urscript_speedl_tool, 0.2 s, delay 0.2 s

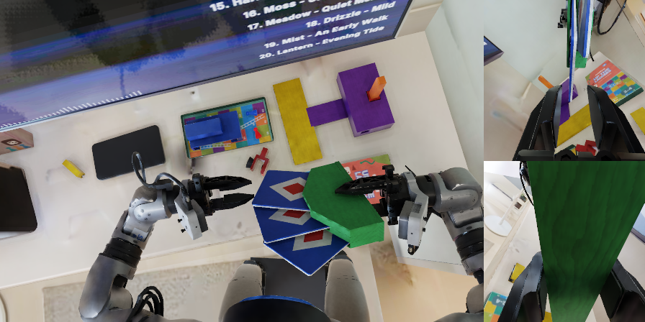R 78 681 62, -99 0 -11, -8 -69 72, 35. L -76 714 85, 99 -1 12, 9 66 -75, 24. Camera 850, -11 98 18, 99 12 0

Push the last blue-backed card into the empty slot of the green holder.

speedl(in_tool([-0.083, 0.050, 0.042, 0.14, -1.04, -0.51]), a=5) # right
rq_move(255) # right
speedl(in_tool([-0.004, -0.001, -0.001, 0.00, 0.00, 0.00]), a=5) # left
rq_move(178) # left
